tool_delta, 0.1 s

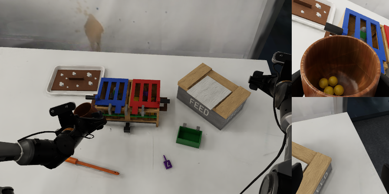R 388 552 509, 29 59 75, 93 0 -37, 98. L -189 679 471, 13 54 83, 94 -33 6, 76. Camera 821, 0 77 64, 100 0 0

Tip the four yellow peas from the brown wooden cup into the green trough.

R504500497500502499501 L489530495495499495459
